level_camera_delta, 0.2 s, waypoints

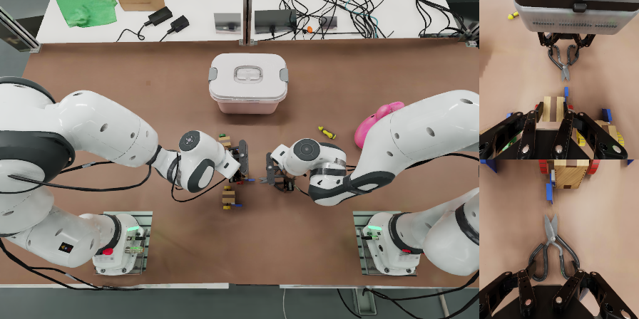R 181 924 225, 0 100 0, -1 0 100, 76. L -4 881 248, 43 90 0, 2 0 -100, 43. Camera 932, -1 95 32, 100 1 0

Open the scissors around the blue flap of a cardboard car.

R499505500500500500507 L500500500500500500461
